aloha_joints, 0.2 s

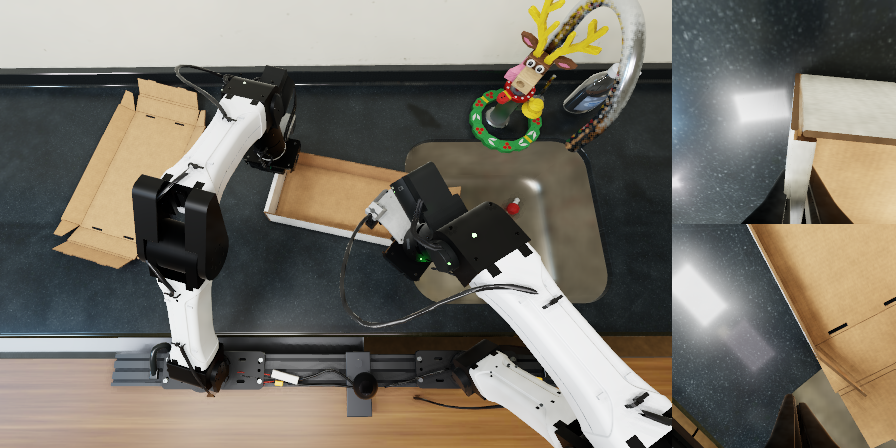R joints 31 75 65 -67 -5 -20, 219 -105 161, 16 19 -97, 77 -63 0, 3. L joints -15 130 109 -71 1 -3, 414 130 50, -4 -1 -100, -22 -97 2, 8. Camera 90 1 780, 26 1 -96, 0 -100 -1
[-0.267, 2.261, 1.894, -1.234, 0.022, -0.046, 0.09, 0.535, 1.304, 1.143, -1.162, -0.087, -0.346, 0.03]

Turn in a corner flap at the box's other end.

[-0.254, 2.306, 1.968, -1.261, -0.013, 0.098, 0.00, 0.558, 1.201, 1.048, -1.121, -0.157, -0.449, 0.00]
